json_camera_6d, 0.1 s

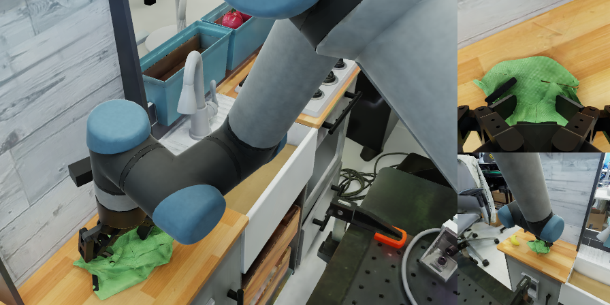R -169 152 804, -12 64 76, 79 -39 46, 56. Camera 658, 0 -77 -64
{"arm": {"position": [-0.169, 0.152, 0.804], "rotation": [-0.597, -0.656, 0.461, 0.793, -0.395, 0.464], "gripper": 0.056}}

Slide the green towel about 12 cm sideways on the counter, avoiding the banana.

{"arm": {"position": [-0.169, 0.140, 0.794], "rotation": [-0.596, -0.657, 0.461, 0.793, -0.394, 0.464], "gripper": 0.056}}
